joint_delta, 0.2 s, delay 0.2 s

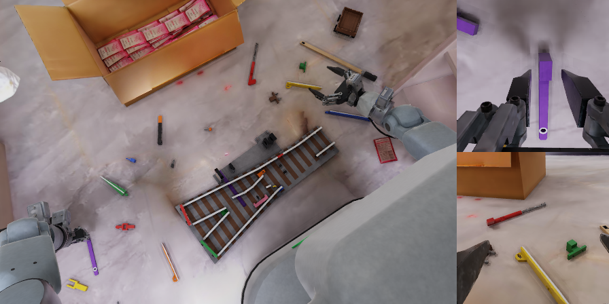R joints -82 72 38 65 16 27 -31, 414 -323 101, 92 28 -27, 29 -96 -1, 101. L joints 6 -36 86 -41 -79 31 28, 390 576 40, 0 0 -100, -25 -97 1, 28. Camera 151 199 1089, 21 -14 -97, -55 -84 0

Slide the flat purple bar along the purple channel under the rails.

L500477543531461479506499
